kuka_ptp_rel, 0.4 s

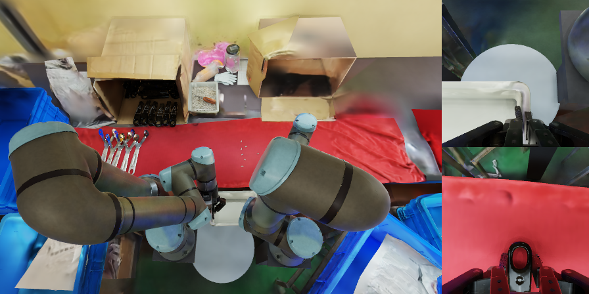R joints 66 -92 144 -143 -94 -32, 348 -252 19, -2 -5 -100, -14 99 -5, 32. L joints 32 -104 161 -138 -116 -58, 104 83 0, -45 -10 -89, -6 99 -8, 5. Camera -121 35 1002, 48 2 -88, 4 -100 0

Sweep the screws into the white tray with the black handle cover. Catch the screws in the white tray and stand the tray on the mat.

R: PTP_REL {A1 3.66, A2 -0.67, A3 0.43, A4 0.46, A5 -0.04, A6 3.66}
R: GRIP(0.4)
L: PTP_REL {A1 0.72, A2 4.90, A3 0.80, A4 -5.46, A5 -0.50, A6 0.88}
L: GRIP(0.0)
